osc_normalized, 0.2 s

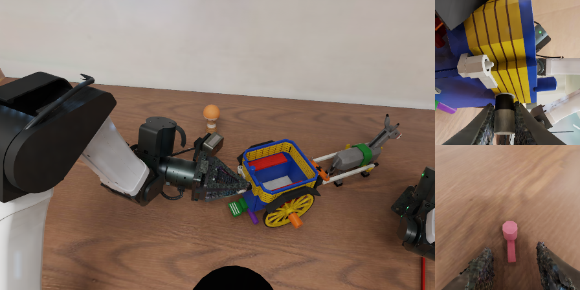R 371 -450 28, 61 -61 -51, -70 -71 1, 37. L 319 -22 106, -6 -99 -12, -21 -10 97, 15. Camera -25 2 567, 70 4 -71, 9 -100 3

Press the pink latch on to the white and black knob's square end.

[0.019, -0.020, -0.015, -0.004, -0.004, -0.005, 0.20, 0.000, 0.000, 0.000, 0.000, 0.000, 0.000, 0.80]
